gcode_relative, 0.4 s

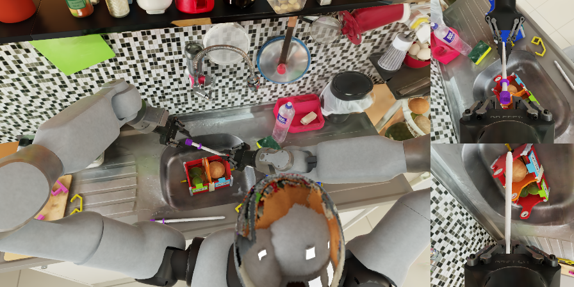R 381 120 309, 38 70 -61, -91 18 -36, 9. L 378 229 375, 24 -47 -85, -91 18 -36, 31. Camera -108 80 1127, 54 7 -84, 12 -99 0

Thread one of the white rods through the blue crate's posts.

T1 G91 G1 X-0.1 Y-0.4 Z0.1 A0.0 B0.0 C0.0 S22.3
T2 G91 G1 X-0.5 Y-0.4 Z0.0 A0.0 B0.0 C0.1 S7.5
